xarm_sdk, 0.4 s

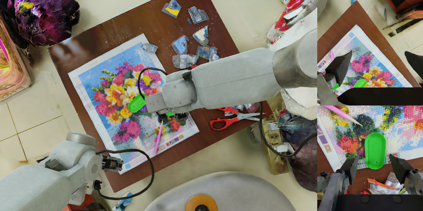R 423 -54 31, -1 0 -100, 99 -11 -1, 55. L 357 220 121, 0 0 -100, 57 82 0, 92. Camera 324 49 1045, 13 -5 -99, -38 -93 0
right.set_servo_cartesian([423.1, -53.7, 30.8, -179.6, 0.2, 83.8])
right.set_gripper_position(509)
left.set_servo_cartesian([357.3, 220.3, 120.6, 179.8, -0.2, 145.0])
left.set_gripper_position(846)

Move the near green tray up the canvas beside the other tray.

right.set_servo_cartesian([422.4, -54.1, 12.3, -179.8, 0.2, 83.7])
right.set_gripper_position(503)
left.set_servo_cartesian([357.0, 220.2, 120.6, 179.8, -0.2, 145.1])
left.set_gripper_position(850)
